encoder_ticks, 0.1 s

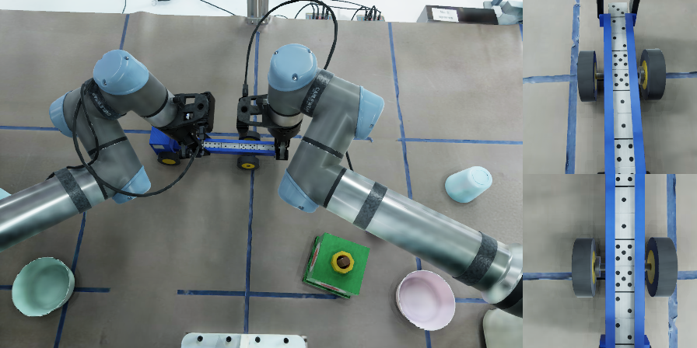R joints 37 -39 70 -83 114 -27, 544 -70 53, 0 0 -100, 100 -2 0, 33. L joints -41 -131 -68 -132 -126 20, 548 115 42, 0 -34 -94, -100 1 -1, 33. Camera 195 -22 807, 35 0 -94, 2 -100 1
2466,1607,2847,1102,3350,1741,33,1582,553,1277,551,617,2271,33

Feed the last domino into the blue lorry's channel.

2468,1598,2855,1107,3354,1741,37,1582,553,1277,551,617,2271,0
